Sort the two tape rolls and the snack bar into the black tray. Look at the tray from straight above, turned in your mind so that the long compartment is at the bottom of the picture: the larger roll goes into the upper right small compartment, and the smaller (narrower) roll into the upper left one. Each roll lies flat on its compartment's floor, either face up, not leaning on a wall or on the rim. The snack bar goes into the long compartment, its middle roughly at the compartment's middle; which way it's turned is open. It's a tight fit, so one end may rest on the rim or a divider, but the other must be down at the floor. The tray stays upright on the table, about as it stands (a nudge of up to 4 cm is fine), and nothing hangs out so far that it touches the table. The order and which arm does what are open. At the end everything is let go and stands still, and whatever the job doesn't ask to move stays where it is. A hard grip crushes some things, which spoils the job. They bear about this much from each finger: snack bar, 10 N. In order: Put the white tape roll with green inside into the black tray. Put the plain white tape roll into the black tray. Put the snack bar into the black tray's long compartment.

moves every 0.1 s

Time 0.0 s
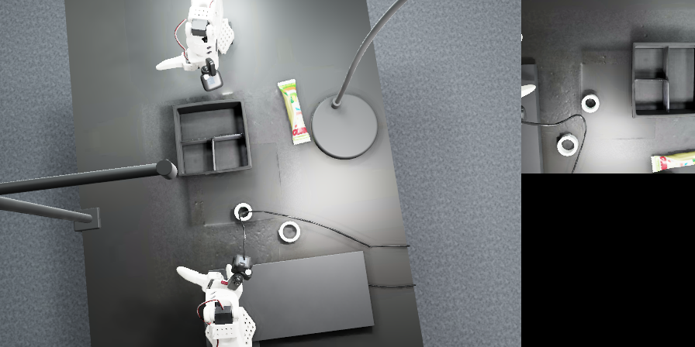C582 R465796351497591458598510515111 L477793246493583555592527471111

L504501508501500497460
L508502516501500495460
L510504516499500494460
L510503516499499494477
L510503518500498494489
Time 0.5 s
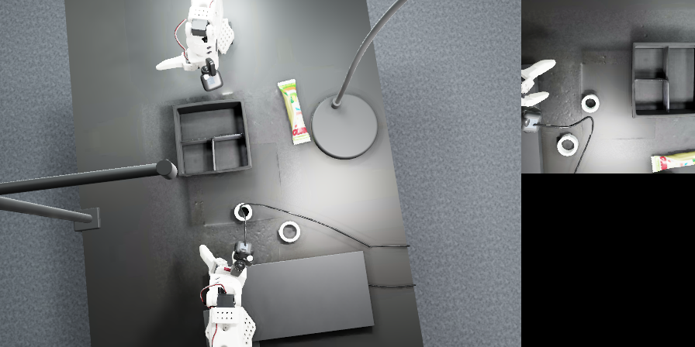C582 R465796351497591458598510515111 L481794254499582557595519475059

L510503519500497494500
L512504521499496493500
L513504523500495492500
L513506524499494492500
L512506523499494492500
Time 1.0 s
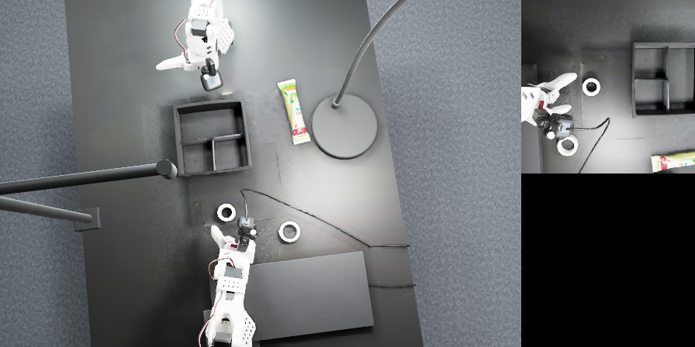C582 R465796351497591458598510515111 L487795266504582558599506485058

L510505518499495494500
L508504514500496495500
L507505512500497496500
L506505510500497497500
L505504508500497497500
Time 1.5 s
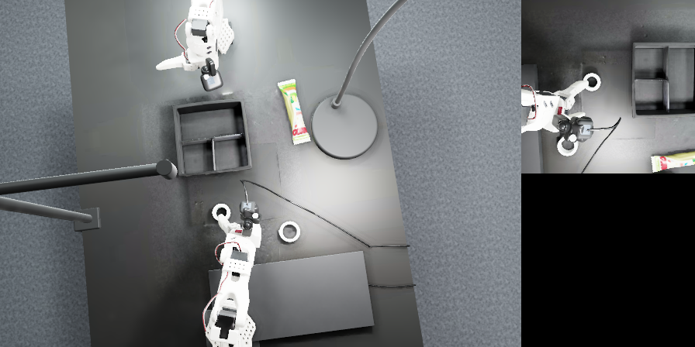C582 R465796351497591458598510515111 L491797273506582557600498492058

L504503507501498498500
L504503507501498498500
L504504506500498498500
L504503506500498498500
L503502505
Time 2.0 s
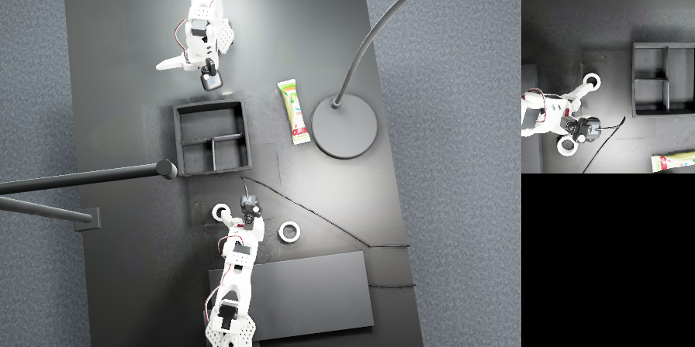C582 R465796351497591458598510515111 L492799276507581558600494495058

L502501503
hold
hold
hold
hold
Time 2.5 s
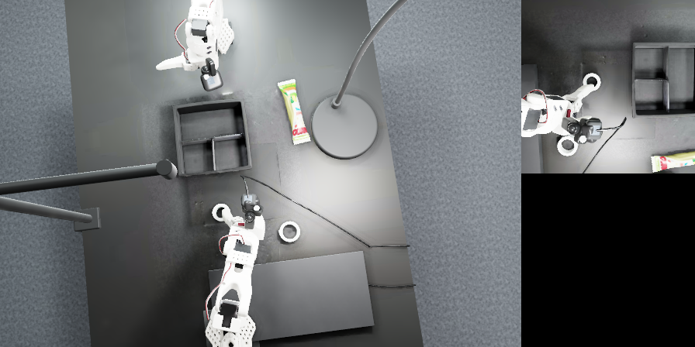C582 R465796351497591458598510515111 L492799276508581558600494495058

hold
L487500501501494500500
L473501501500488499500
L466504500500484499500
L467507499500485499500
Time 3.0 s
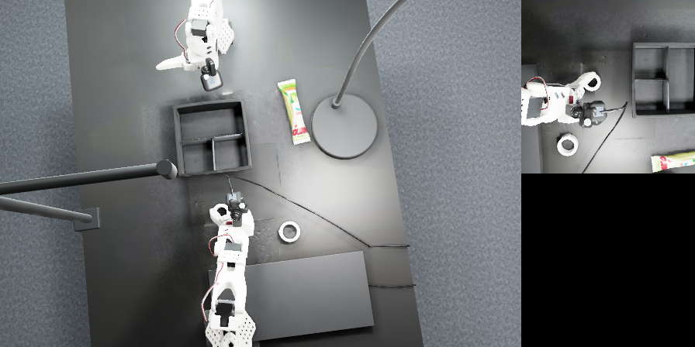C582 R465796351497591458598510515111 L484799278500579561599493510058

L480515497498491500500
L492519496497496500500
L497513496497499500460
L498505496498499500460
L498502497499499500460
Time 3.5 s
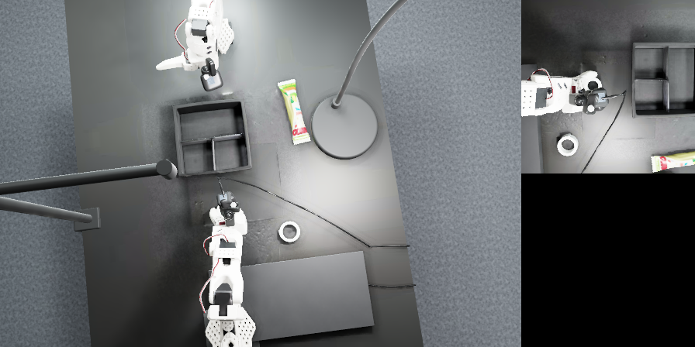C582 R465796351497591458598510515111 L481804278497580560599493515039

L498502497499499500461
L498502498499499500461
L498502497499499500461
L498492498
L498483498
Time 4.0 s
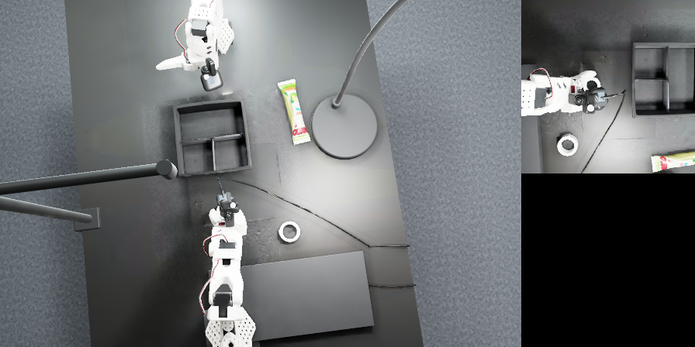C582 R465796351497591458598510515111 L480803277497581558599493515039

L499475500
L500469503
L500479504
L500489505504500500490
L500496502
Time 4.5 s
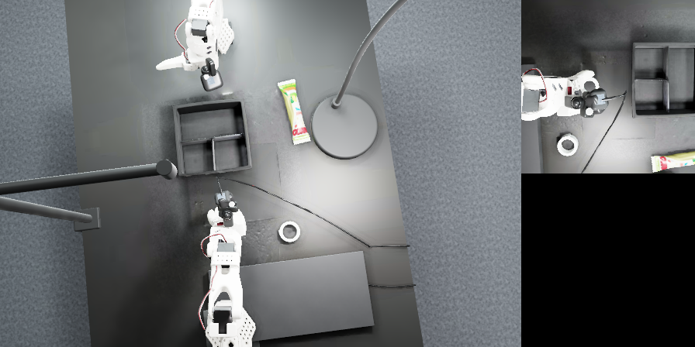C582 R465796351497591458598510515111 L480795276497582557599493516039

L500496501
L500496502
L500497502
L500498501
L500498501
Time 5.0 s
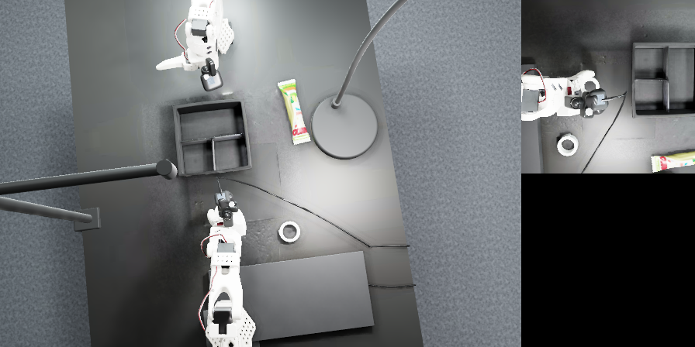C582 R465796351497591458598510515111 L480795277497581558599493516039

hold
hold
hold
L501493514502500500490
L503487528505500499490
L503488530505500499490
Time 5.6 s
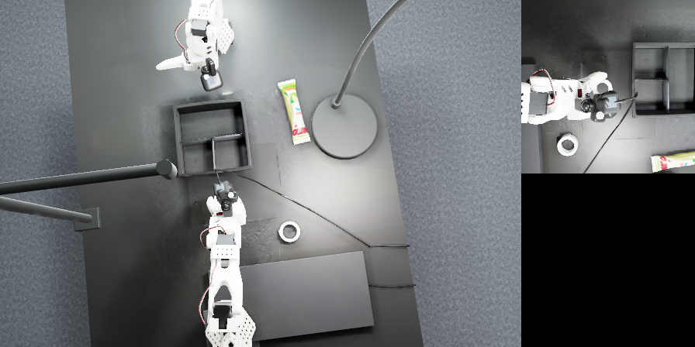C582 R465796351497591458598510515111 L480789285497576564598491516039

L504494529503500499490
L505495532504500499490
L504498525503500499490
L505500526503501499490
L506502531504501499490
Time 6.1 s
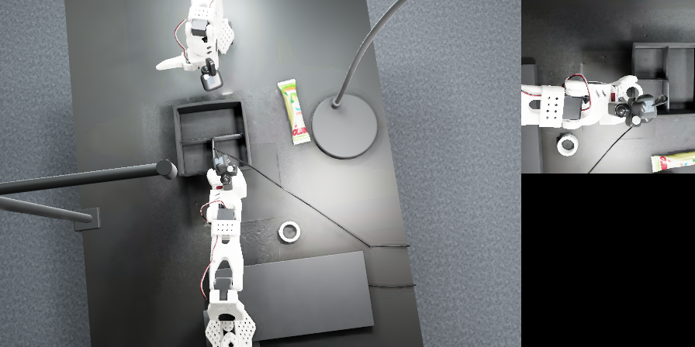C582 R465796351497591458598510515111 L481786301497570571598487517039

L506504519
L505507516501501500490
L506508523502501499490
L506516518
L504522509
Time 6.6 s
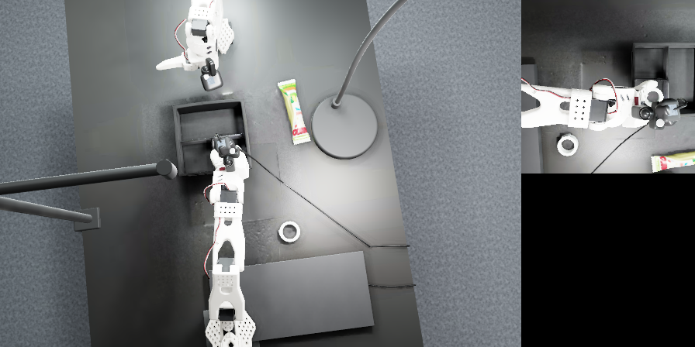C582 R465796351497591458598510515111 L482789310498568574598486516039

L503522505500501500490
L504517505
L504512504
L504511503
L504510502
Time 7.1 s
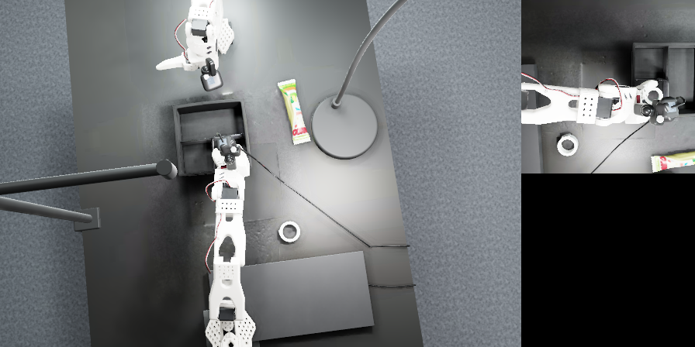C582 R465796351497591458598510515111 L482796312498567574598485516039

L503511501
L504510502
L504510501
L504509501
L504507501500501500514
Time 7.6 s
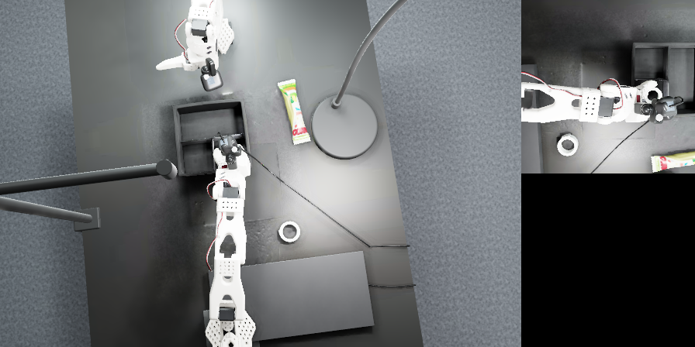C582 R465796351497591458598510515111 L483799313498567574598485516040

L503504500500501500507
L503503500
L502504499
L502503499
L502503500
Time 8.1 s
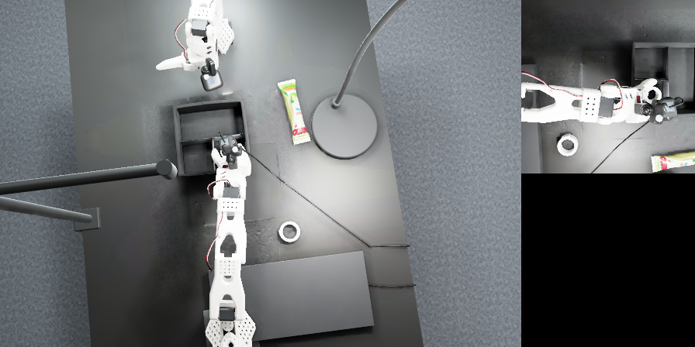C582 R465796351497591458598510515111 L483799313499566575598485515046

L502503499
L502503499
hold
hold
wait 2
L501488495
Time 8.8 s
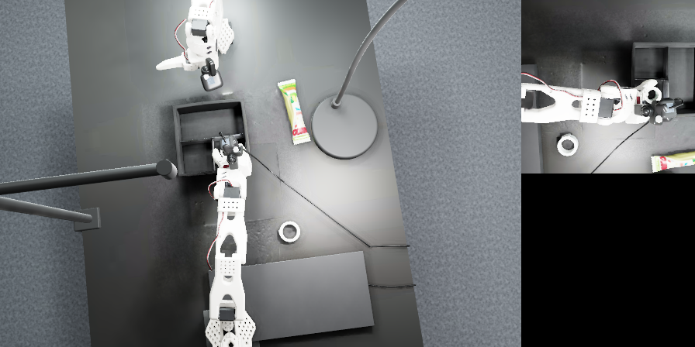C582 R465796351497591458598510515111 L483800312499568573598485515046

L502475490
L507471486501503501517
L512478481500505501517
L518493474497508502511
L521497473498509502500
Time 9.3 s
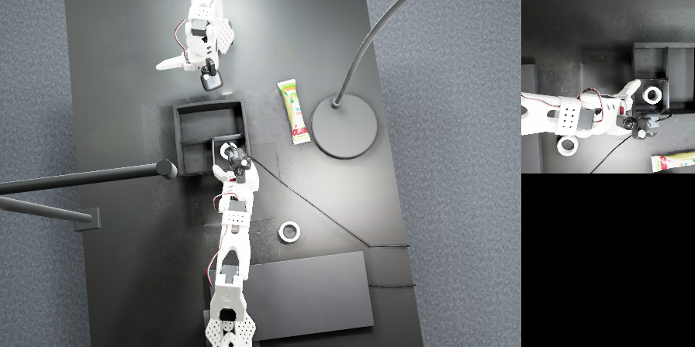C582 R465796351497591458598510515111 L489793302504571570599487508062

L514499482498506502500
L514500483499507502500
L519501476498510502500
L521502473497511502500
L520501475499511502500
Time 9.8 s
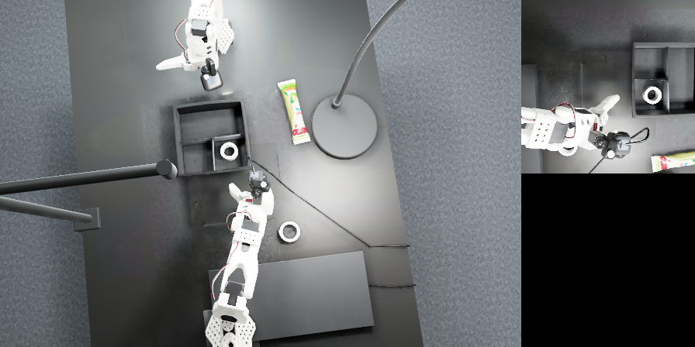C582 R465796351497591458598510515111 L499795290512575565599489494062

L521501474499512503500
L520501475498512503500
L520502475498513503500
L521503474499514503500
L517501479499511502500
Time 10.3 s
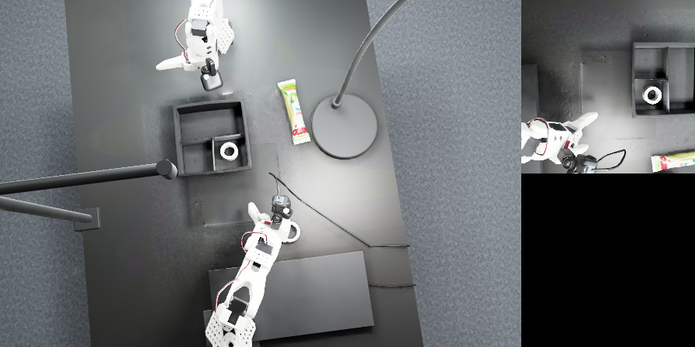C582 R465796351497591458598510515111 L509797276523579557596492472062

L515501481499511502500
L515503480499512502500
L514503481499512502500
L509500490500507501500
L507501493500506501500
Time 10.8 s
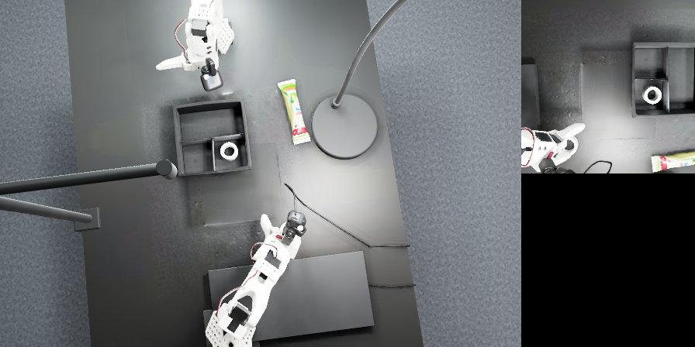C582 R465796351497591458598510515111 L515799267529581550590494458062

L507503492500506501500
L507503492500506501500
L506503494501505501500
L505502495501505501500
L504502494500504501500
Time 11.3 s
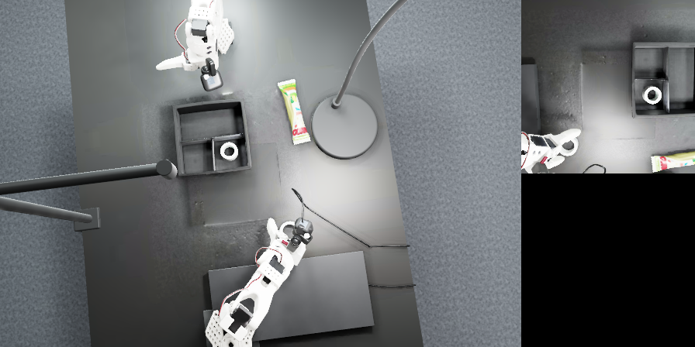C582 R465796351497591458598510515111 L519800264532581548587495450062

L504503494500504501500
L504503495500504501500
L503502497
L501501498
hold
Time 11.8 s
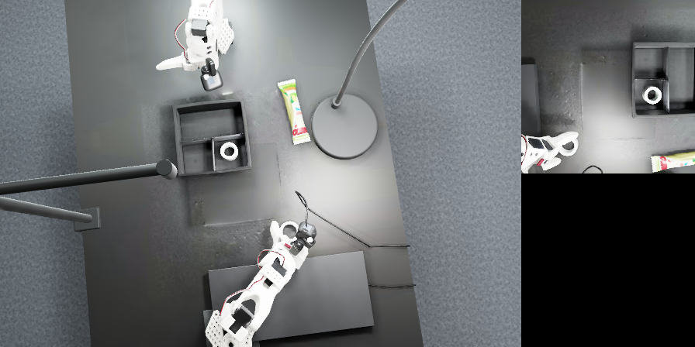C582 R465796351497591458598510515111 L520801262534581547585495447062

hold
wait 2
L499509500
L498518501
L497514499499500502460
L498504500500500501460
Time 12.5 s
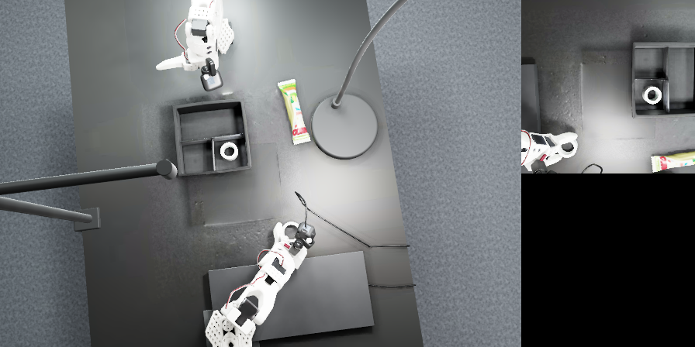C582 R465796351497591458598510515111 L520805263534581547584496446048

L499500501501500500460
L499500501500500500460
L499500500500499500460
L499500501500499500460
L499491501
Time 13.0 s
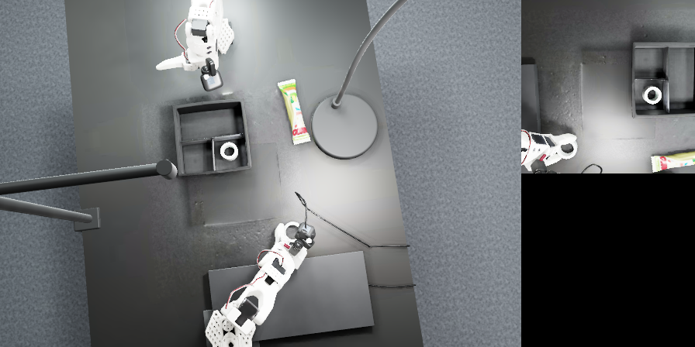C582 R465796351497591458598510515111 L520805262534582547584496446046

L500481501
L501473502
L501470503
L502479504502499498490
L502491503
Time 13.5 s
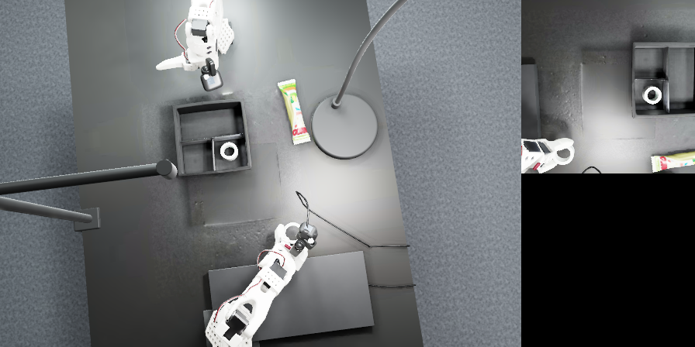C582 R465796351497591458598510515111 L519796262533583545584497446046

L501496502
L501496502
L501496502
L501497502
L501497501
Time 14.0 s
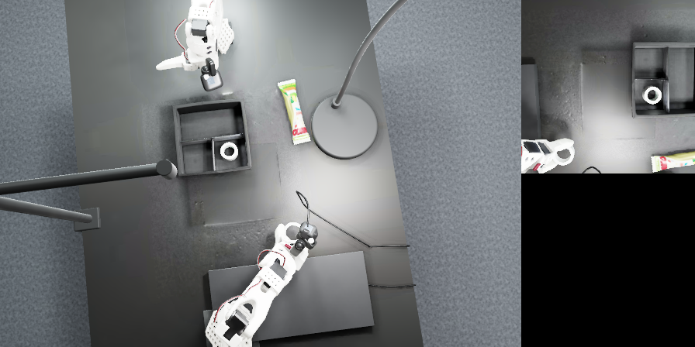C582 R465796351497591458598510515111 L520796262533583546584497446046

L500498501
hold
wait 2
L490493510501493498490
L479487519502485497490
L484491514501489498490
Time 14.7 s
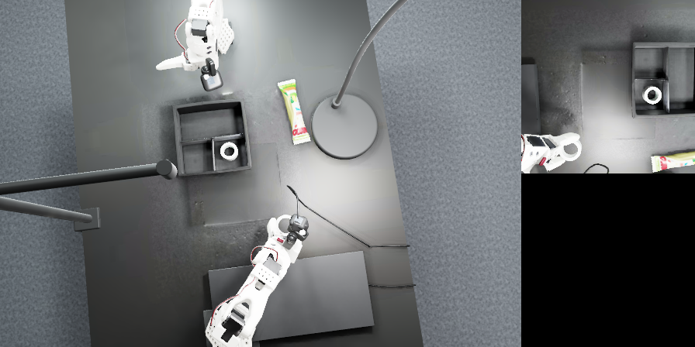C582 R465796351497591458598510515111 L515793266529581551590495456046

L484493513501489498490
L478491519502485497490
L484494514501489498490
L484496514501489498490
L476497519501485497490
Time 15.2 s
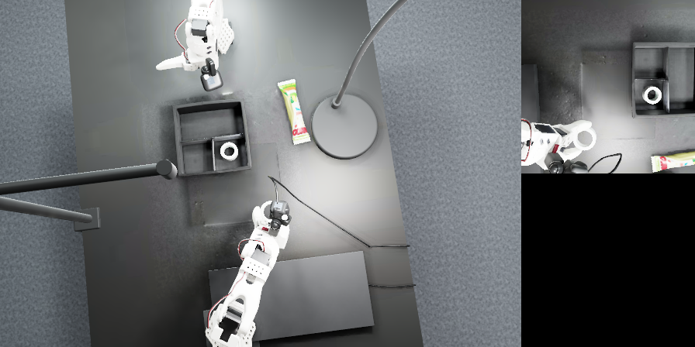C582 R465796351497591458598510515111 L506788275521577560597492476046

L482498514500488498490
L483502514500489498490
L476502520501486498490
L480502516500489498490
L481501516502489498490
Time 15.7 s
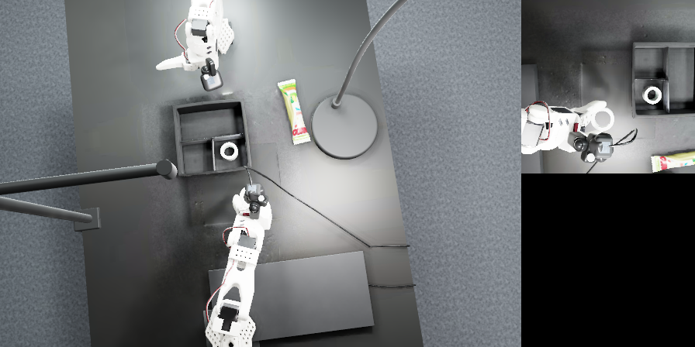C582 R465796351497591458598510515111 L496787284510576565599489497046

L476502521502487497490
L477502519502488498490
L478503518502489498490
L475503521502488497490
L473502522502488497490
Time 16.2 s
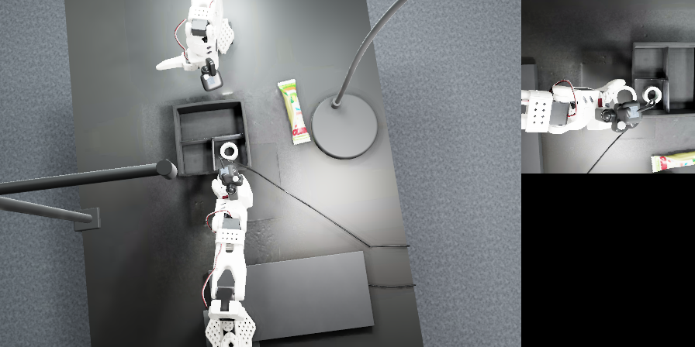C582 R465796351497591458598510515111 L483787295499571570597484518046

L474502522502489498490
L473503522502489498490
L478504518501491498490
L479506516501492498490
L478507517501492498490
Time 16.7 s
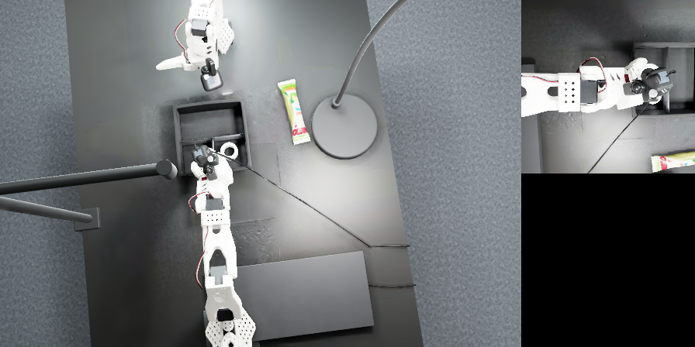C582 R465796351497591458598510515111 L471787306489568573592480533046

L485507510500494498490
L493514506500497499490
L495519506499498499490
L494520505
L496514505500498499490
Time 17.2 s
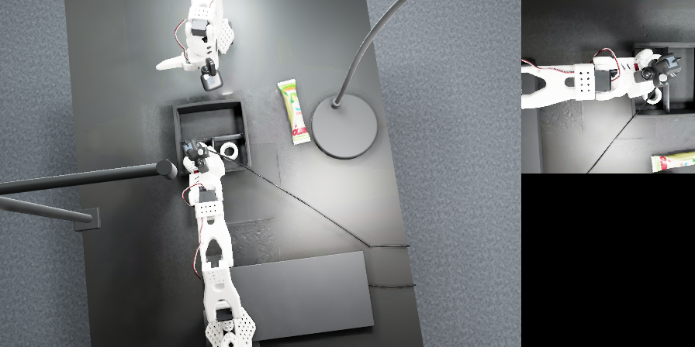C582 R465796351497591458598510515111 L467793310486568572590479537046

L497511503
L499511501
L499511500
L499510501
L499510501
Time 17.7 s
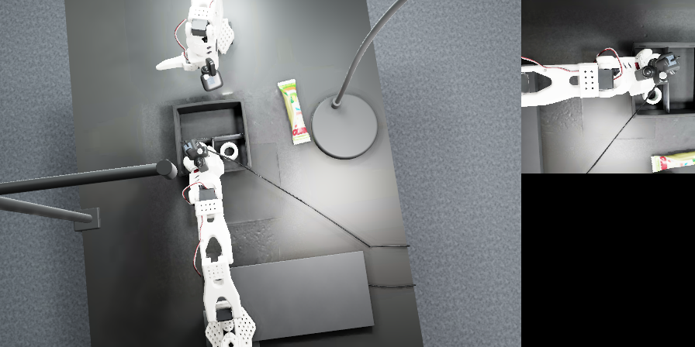C582 R465796351497591458598510515111 L466797311486568572590479538046

L499510501
L499509501
L500505501500500499514
L500502501501500500505
L500503500
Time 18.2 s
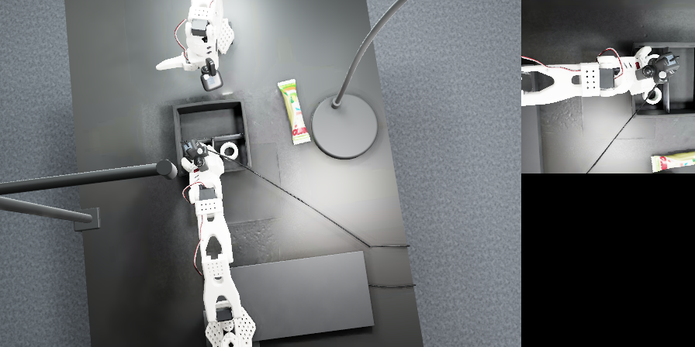C582 R465796351497591458598510515111 L466798311486567573590478538051

L500504499
L500504499
L500503499
L500502499
L500502499
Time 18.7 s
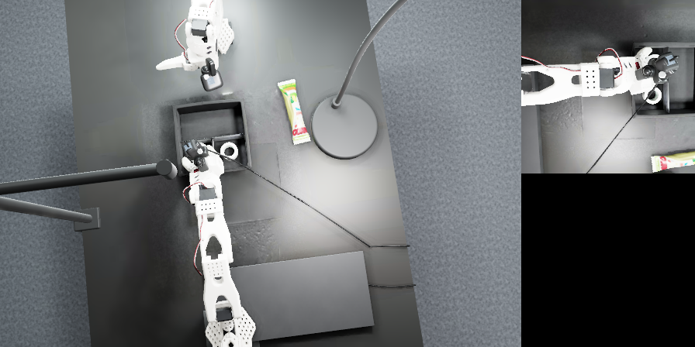C582 R465796351497591458598510515111 L466798311486567573590478538050

hold
hold
hold
R512497497502493499460 L502486495
R525494494504486498460 L504472490499500499500
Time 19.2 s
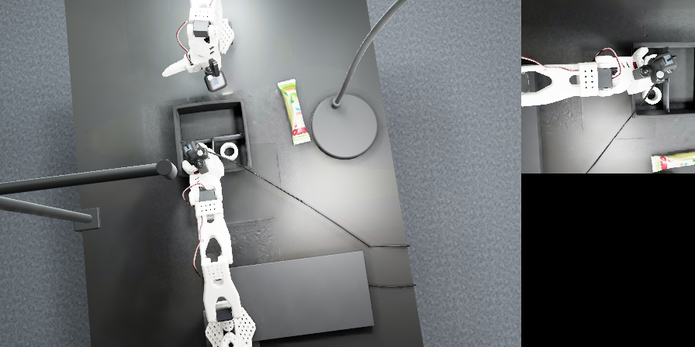C582 R468796350501592461597509523091 L466797309486569571590479539050

R518495494502490499460 L504476494
R520496494503491499463 L506486485497501500500
R530496492506488499475 L508491473492501499500
R523496494504490500488 L506489480495501499500
R521497494503494499500 L506494478494501499500
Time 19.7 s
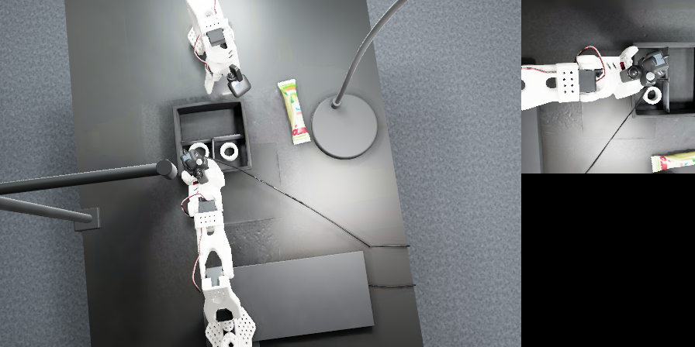C582 R480794348509595470592505540045 L467789300487573567589480540050

R527498493505495499500 L508500468489501499500
R526498493504495500500 L507499469490501499500
R525498493504497500500 L507498469490501499500
R526499493504499501500 L509500465489501499500
R527499492504500501500 L509500465489502499500
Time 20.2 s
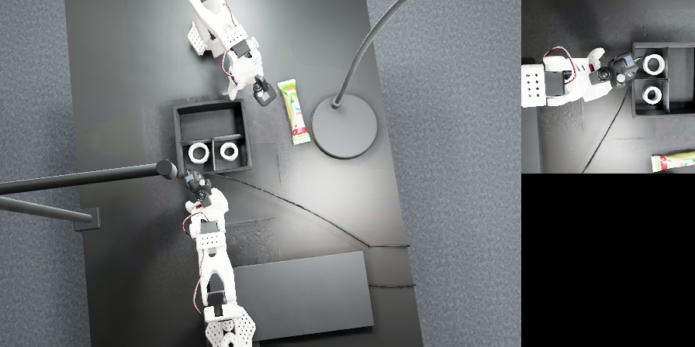C582 R493793345509597479590501544045 L470790283489585551589485544050

R518499495 L507499477492502499500
R517499495502501500500 L506499477493502499500
R521500495504503501500 L508499468490502499500
R524499495503503501500 L509500464489502499500
R516500497502501501500 L507500477493502499500
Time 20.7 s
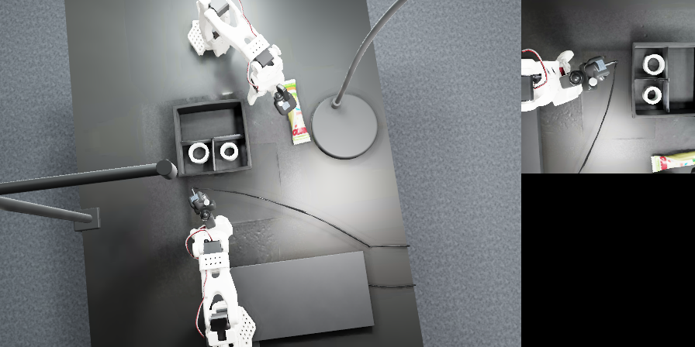C582 R503793342507598483591500541045 L473789268492593537589490545050

R513500497503502502500 L506500477492502499500
R516500497503504502500 L508499468490502499500
R520500496502503501500 L508499464489503499500
R513500497 L506499477493502499500
R515502497502503502500 L503500492
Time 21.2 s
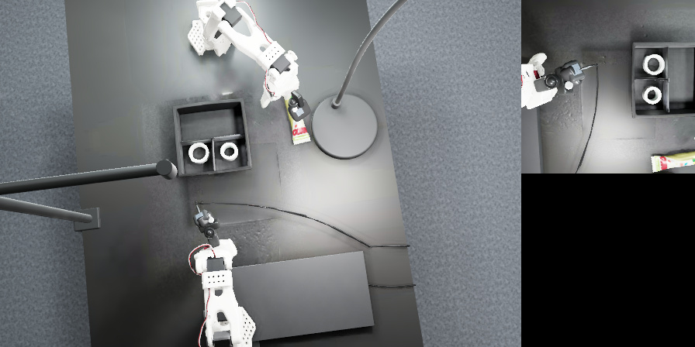C582 R511793340504599487594501535045 L476789255494597523590495544050

R520503496503506503500 L502500498
R515502497501503501500 L502500499
R512502497500502500500
R512504498502503502500
R511504499501502501500
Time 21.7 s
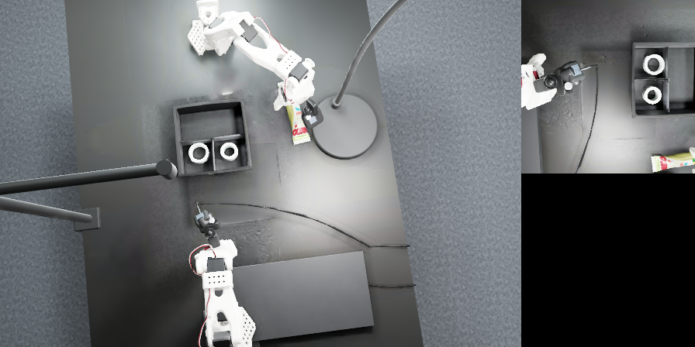C582 R518795338500599490596503529045 L476789255494597523590495544050

R508505499500502501500
R506507500
R505507500
R505506500500501501500
R505507500
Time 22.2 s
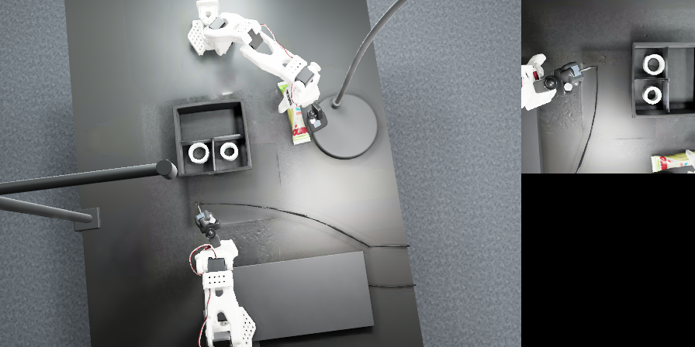C582 R521798337499600490596503526045 L476789255494597523590495543050

R504507501
R503504501
R502502501
hold
hold
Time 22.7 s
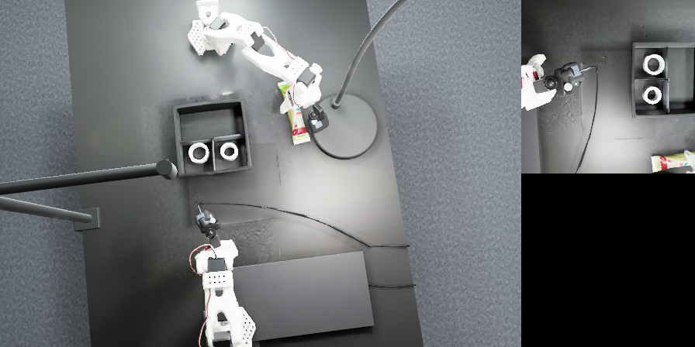C582 R521800337499600491596504526045 L476789255494597522590495543050

hold
hold
hold
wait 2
R499512499502501502500
R497523499503502504500
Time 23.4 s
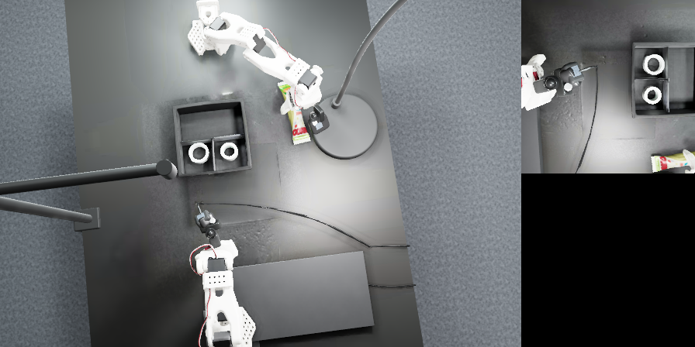C582 R521803337496600493597506526045 L476789255494597522590495543050

R495520499502502503500
R496511497500502500500
R495506498501502501495
R498500498500501499495
R498499498500501499493
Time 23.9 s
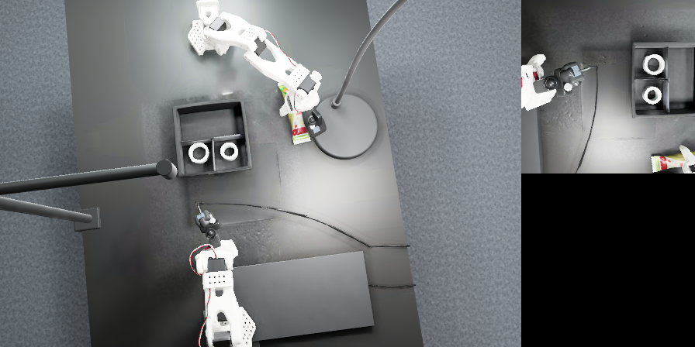C582 R520808338495600494597507525040 L476789255494597522590495543050

R498499499500501500493
R498499498500501500493
R498499498500501500493
R499499499500501500493
R499500500500500500493
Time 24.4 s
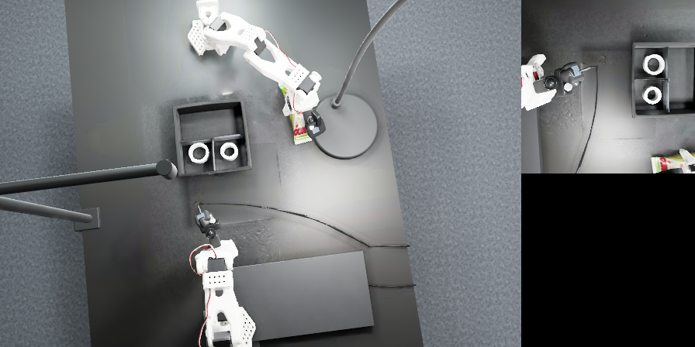C582 R520808337494600494597507524028 L476789255494597522590495543050

R500500499500500500493
R500499499499500499493
R500500500500500500493
R500500500500500500493
R501499500500500500495
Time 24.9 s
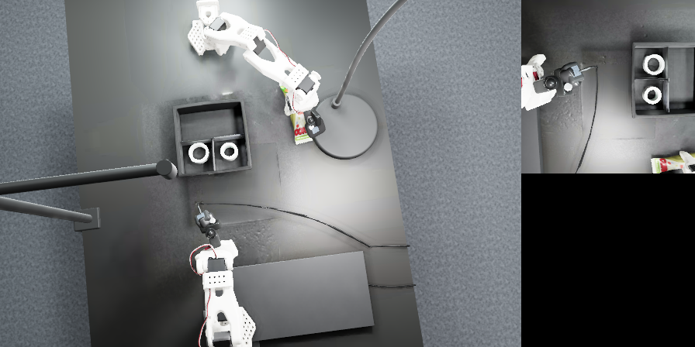C582 R520807337495600493597506524024 L476789255494597522590495543050

R500500500500500500495
R498492499500501499507
R496485499500502500500
R497476499499502498500
R499470500498501497500
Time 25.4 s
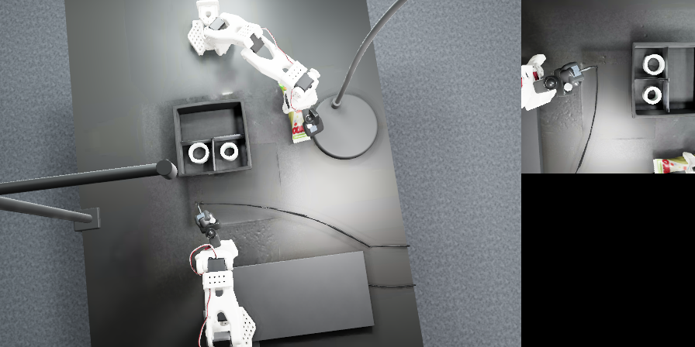C582 R519801337495600494597506522024 L476789255494597522590495543050

R500480499498500498500
R501494499
hold
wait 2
R492496499500492500500
R484493497501485501500
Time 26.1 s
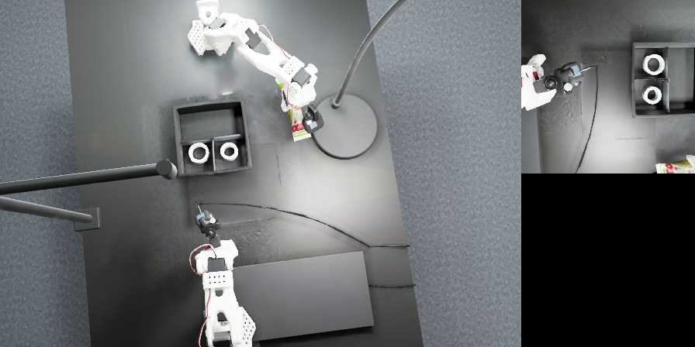C582 R517796336497600492595505529024 L476789255494597522590495543050

R480493497501483502500
R481494498501482502500
R481494498501482501500
R480495497501483501500
R479497497502483501500
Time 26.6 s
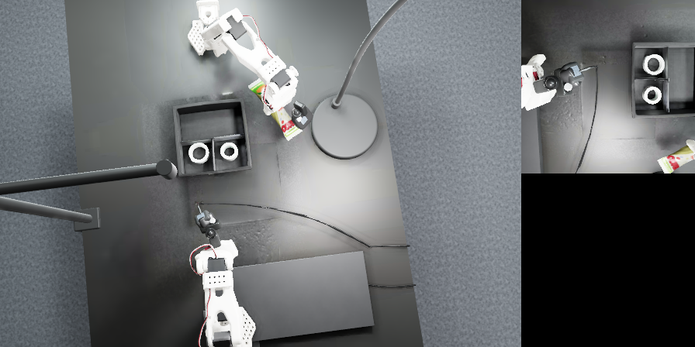C582 R506793335497600494580506560024 L476789255494597522590495543050

R479497497502482501500
R479497498502482501500
R479498498501483500500
R478499497501482500500
R477499497502482500500
